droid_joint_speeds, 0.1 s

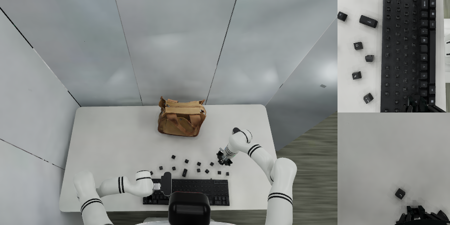R joints 57 90 -142 -48 -95 -68 -109, 364 -214 27, -6 6 -100, -70 -71 0, 16. L joints -40 -92 145 111 129 85 190, 197 157 47, 0 -1 -100, -100 -1 0, 15. Camera 67 53 1246, 43 2 -90, 2 -100 -1

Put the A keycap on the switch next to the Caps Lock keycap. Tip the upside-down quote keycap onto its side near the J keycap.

[-0.01, 0.06, -0.01, 0.08, -0.01, 0.04, -0.03, 1.00, 0.02, -0.04, 0.04, -0.12, 0.05, -0.08, 0.06, 1.00]
